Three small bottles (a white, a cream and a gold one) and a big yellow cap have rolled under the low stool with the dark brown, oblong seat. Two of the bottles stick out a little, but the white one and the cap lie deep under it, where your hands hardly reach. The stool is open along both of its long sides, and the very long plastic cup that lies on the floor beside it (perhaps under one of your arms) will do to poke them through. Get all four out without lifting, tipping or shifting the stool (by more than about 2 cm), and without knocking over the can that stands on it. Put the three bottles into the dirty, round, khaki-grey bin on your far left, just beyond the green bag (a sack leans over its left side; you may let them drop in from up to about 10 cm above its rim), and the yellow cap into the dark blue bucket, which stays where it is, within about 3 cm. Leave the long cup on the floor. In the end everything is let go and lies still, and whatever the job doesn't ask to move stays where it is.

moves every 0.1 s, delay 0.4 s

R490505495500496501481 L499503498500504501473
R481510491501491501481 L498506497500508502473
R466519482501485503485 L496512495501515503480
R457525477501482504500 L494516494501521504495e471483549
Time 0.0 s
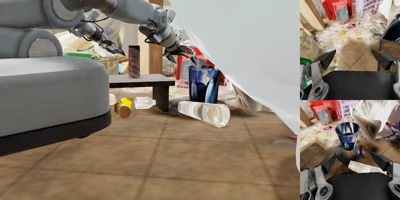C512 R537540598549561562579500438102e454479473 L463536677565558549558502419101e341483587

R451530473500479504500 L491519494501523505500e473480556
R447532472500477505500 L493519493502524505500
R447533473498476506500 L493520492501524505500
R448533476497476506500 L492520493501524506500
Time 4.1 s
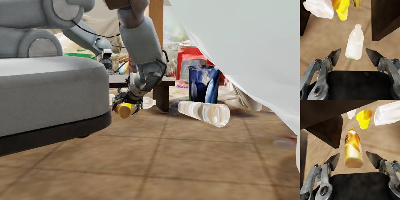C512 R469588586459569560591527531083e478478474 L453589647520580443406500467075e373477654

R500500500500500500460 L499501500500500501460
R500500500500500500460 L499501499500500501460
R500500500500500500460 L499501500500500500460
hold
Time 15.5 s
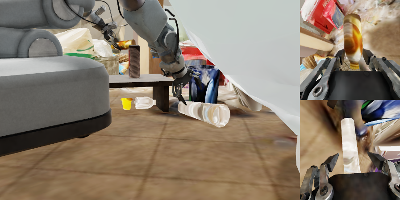C512 R542570573546578542569439539090e476471466 L457531736563571531501539408048e340459656

L465514535496484496490
L473509529497487496490
Re488505502 L479507523498490497490
Re489504502 L489504512499495499490
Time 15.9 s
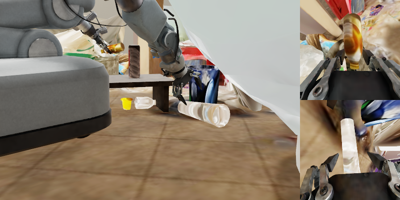C512 R542570573546578542569439539090e475472467 L441537753558569543528532410048e341463652

L496501505
hold
hold
hold
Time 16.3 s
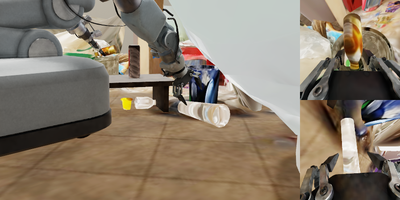C512 R542570573546578542568439539090e473473467 L429542765553569550546527415048e344466652

hold
hold
hold
hold
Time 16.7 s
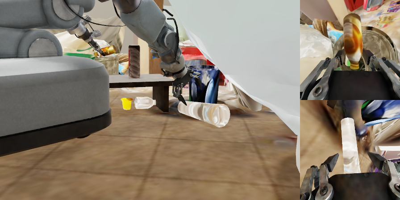C512 R542570573546578542569439539090e472473467 L428542766552569551547527416048e345466652

R503507503501499501500 L500500500500500500534
R506513505502498501500 L500500500500500500534
R512521507503498501500 L501500500500500500530
R514526510503498501500 L500500500500500500513
R514526509
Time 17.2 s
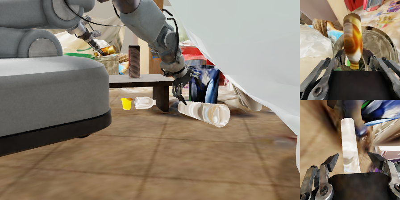C512 R542570573546578542569439539090e472474468 L428542766552569551547527416049e345466652

R512523509
R509517508
R507512505
R505505502
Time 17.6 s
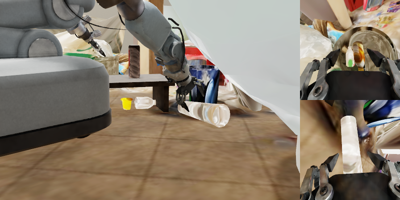C512 R546579577543577547568439539090e474477472 L429542766552569551547527416081e345466652

R502501501
R502499502
R502499502
R502499502
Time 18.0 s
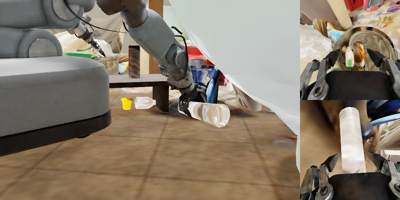C512 R548585579543578546569439539090e475481477 L429542766552569551547527416081e345466652

hold
hold
hold
hold
hold
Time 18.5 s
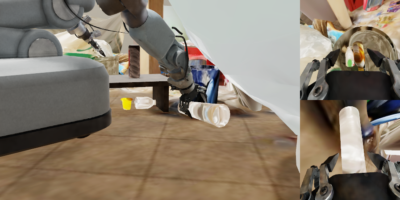C512 R549585579543578546569439539090e476481478 L429542766552569551547527416081e345466652

R500500500501500501460
R500501500501500501460
R501500499500500500460
R501501499500500500460
R500501499500500500460
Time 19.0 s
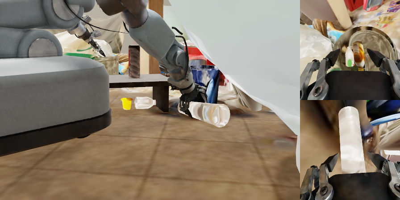C512 R549585580543577547569439539086e476481478 L429542766552569551547527416081e345466652

R500501499500500500460
hold
hold
R491495495499501501490
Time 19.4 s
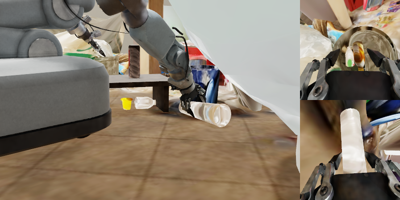C512 R549585580543577547569438539071e475481478 L429542766552569551547527416081e345466652

R482490491498503501490
R464488489497505506490
R452488489496506510490
R443492490495508515490
R440496490493509519490
R445500499494508517490
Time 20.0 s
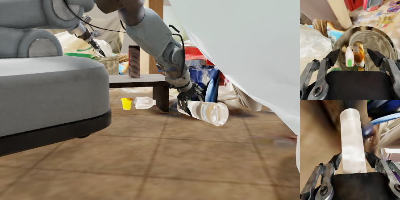C512 R544583576543579543571441538071e473479475 L429542766552569551547527416081e345466652

R451502507495507515490e478513515
R461506517497505511490e475518523
R476505524499503506490
R485505520499502503490
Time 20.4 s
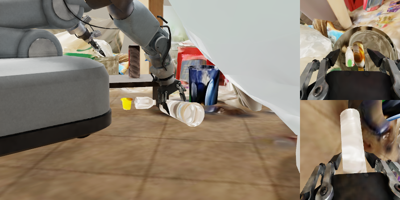C512 R523582570529591530586462533071e467478472 L429542766552569551547527416081e345466652

R489505515e482511520
R494503508e482507513
R495502502
R497502498
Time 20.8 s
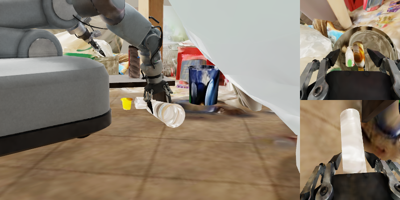C512 R509584576518595525593475528071e460483479 L429542766552569551547527416081e345466652

R497502498
R497502498
R497502498
R497502498
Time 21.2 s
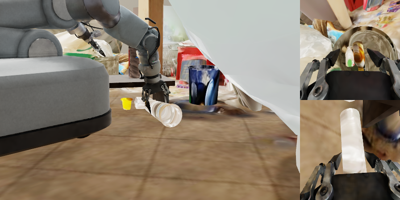C512 R507585580518595525593475528071e456486484 L429542766552569551547527416081e345466652

R497502498
R498502498500500501532
R498501498500500501532
R500500493503499501528
R506495492507497499511e482492490
R513495480512496498500e480484477
R513494475516495499500
R518496464517494497500
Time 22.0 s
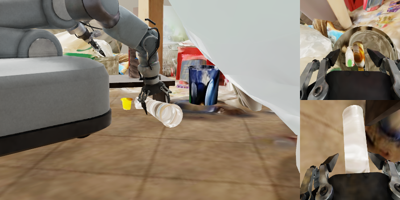C512 R506586579516595525593477528096e455485482 L429542766552569551547527416081e345466652

R518498463518494498500
R515501462516494499500
R516502466515495498500
R513503473512496498500
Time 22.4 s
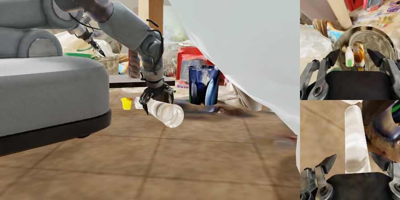C512 R509584572514588545591470530101e450479473 L429542766552569551547527416081e345466652

R511504476510497499500
R509501484508498499500
R509501489505499499500e515497496
R507498497503499499500e512498497
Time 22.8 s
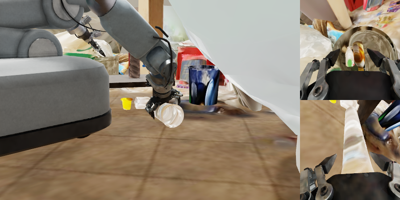C512 R513583561511575565587462530101e452471464 L429542766552569551547527416081e345466652

R504498501
R503497504
R503497504
R503497504
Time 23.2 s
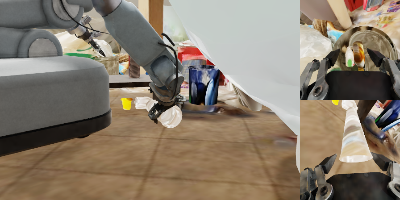C512 R515585553509568573586458529101e456469462 L429542766552569551547527416081e345466652

R502498503
R502498503
R501499502
hold
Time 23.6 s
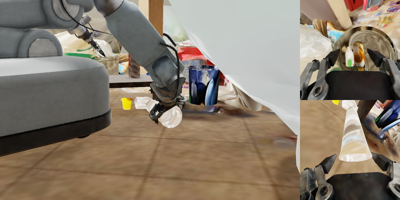C512 R516585553508568573586458529101e457469462 L429542766552569551547527416081e345466652

hold
hold
R500500500500500500460
R500500500500500500460
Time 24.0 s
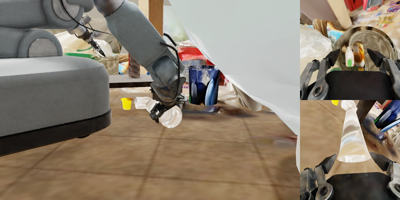C512 R516584553509567574586457529101e458469462 L429542766552569551547527416081e345466652

R500500500500500500460
R500500500500500500460
R500500500500500500460
R500500500500500500460e505498498
Re505498498
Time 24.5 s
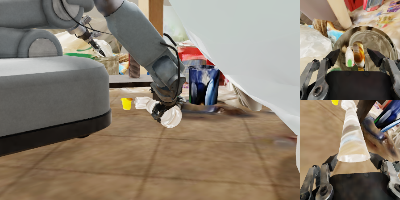C512 R516584553509567574586457529086e458469462 L429542766552569551547527416081e345466652

hold
hold
hold
R492499504500503501490 L507498490498504497500
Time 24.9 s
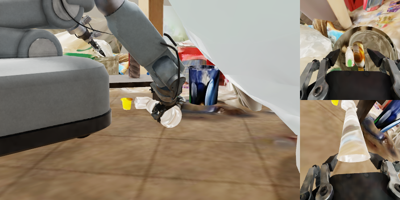C512 R516584553509567574585457529086e458469462 L429542766552569551547527416081e345466652

R484498507500505501490 L513495481496508495500
R473496517500506504490 L520492470494512493500
R469495524499507506490 L527489461492515491500
R473494532499504508490 L530490453491518490500
R480497533499502510490 L532491450491519489500
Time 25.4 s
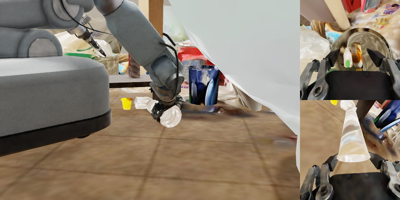C512 R515584554510567573586457527086e457469462 L431541763556568547544523413081e344466652

R491497534499501510490 L531497448490517490500
R491498535499500510490e512514513 L533500446490516491500
R492498534499500509490 L532508444491514493500
R490499533499500509490 L530513444492511494500
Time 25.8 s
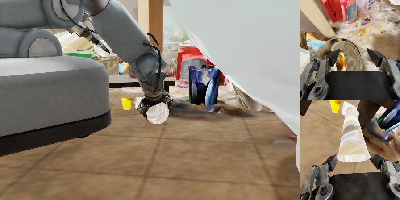C512 R505583564510570571592467520086e450470464 L442537746574563523524507403081e343464653

R490499533499500510490 L527521443493508496500
R490499533498500510490 L524527442494506498500
R492500532498500510490 L521533443495503500500
R491499533499500510490 L519536445496502501500
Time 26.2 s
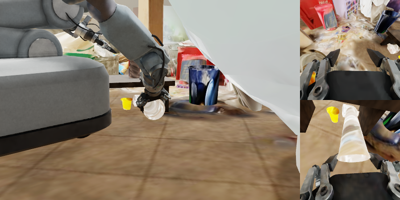C512 R502583575502572569596479519086e453475468 L453537726583556500504494400081e345467652

R492500530499500510490 L518538444496501502500
R491500529499500510490 L518537445496501502500
R493501523498500508490 L517536446495501502500
R494501518499500506490e513506512 L516535450496500502500
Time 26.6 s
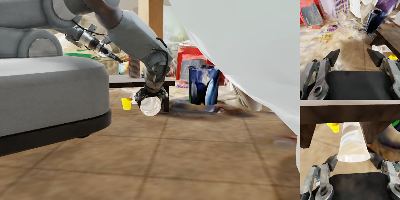C512 R498582590490573567598496519086e456482478 L464549701584553488496484401081e348474645

R496501509499500503490e511502504 L514530457497500502500
R499502501 L512526461497501501500
R500502499 L509520472498500501500
R500501499 L506518476498500501500
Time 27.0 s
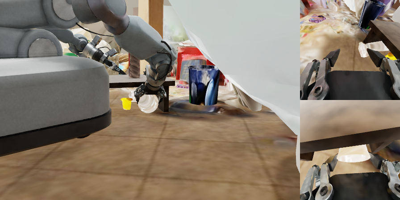C512 R495582601482572566598508518086e460487486 L471564680583554485496479402081e350480637

L503510487
L501504495
hold
hold
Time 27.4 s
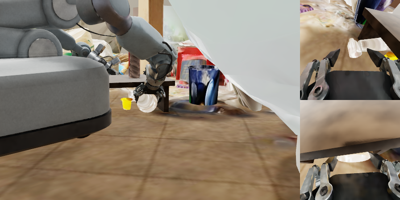C512 R494582602480573566598510518086e462487487 L475573667582555483496476403081e353484632

hold
R504500488501499497490
R508500476502498495490
R514501459501498492490
R517500452502497490490
R518501445502496489490 L506505500500501501500
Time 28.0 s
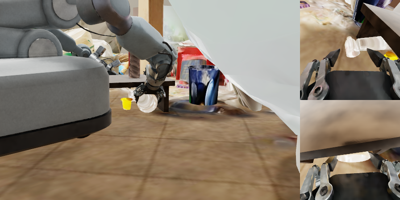C512 R494582602481573566598509519086e462487485 L476575664582555482496475403081e354485630

R519501443502497488490 L511510500500502501500
R517501447501497489490 L519516500499503500500
R513502451501497491490 L522521500
R505501460502496492490 L521521499500501501500
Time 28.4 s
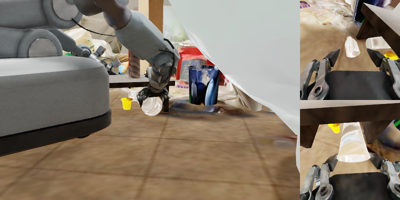C512 R500582586487572568597496523086e462480475 L476576664581555482496475403081e355485631

R495503464501495494490e501481482 L518519498
R482502477500494496490e500484485 L513513499
R475502486499494498490 L510509499
R475499496500495500490 L504505501
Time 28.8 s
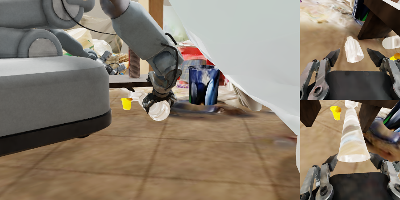C512 R506582566494571570594480528086e461471464 L483582663581556479493475404081e364488633

R482499499500497500490 L502501501
R492499501
R496499501
hold
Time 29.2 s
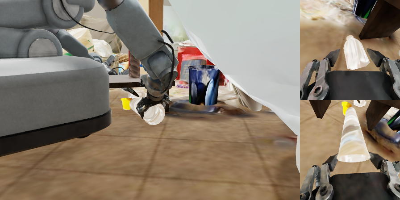C512 R500583558493571570591475534086e461466459 L488587662580556479493475404081e371489633

hold
hold
hold
hold
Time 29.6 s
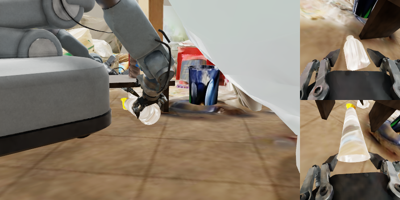C512 R496583557491571570590475537086e460465458 L488587662580556479493475404081e372489633

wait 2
L500500500500501500460
L500500500500501500460
L500501500500500500460
L500501499499500500460
L500501499499500500460
L500500499500500500460
L500500500500500500460
